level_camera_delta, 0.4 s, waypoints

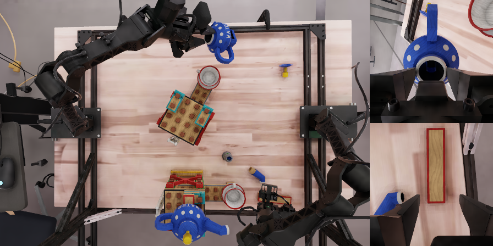R 261 785 -297, 30 95 -3, -10 0 -99, 50. L 38 670 280, 81 58 8, -53 79 -31, 46. Camera 850, -5 100 0, 100 5 0

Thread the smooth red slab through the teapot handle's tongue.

R500507501500501500501 L500500501500500500485
